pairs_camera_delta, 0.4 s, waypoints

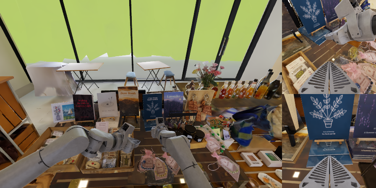R 106 258 863, -7 12 99, 100 -4 8, 0. L -17 294 693, 47 35 81, 75 33 -58, 0. Base. Camera 674, 0 -87 -50

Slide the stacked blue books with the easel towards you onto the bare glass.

R: position x=-3 y=+8 z=-14 | L: rotation rx=+0.0 ry=+0.0 rz=+0.0 | base forward=+0 left=+0 turn_left=+0.0
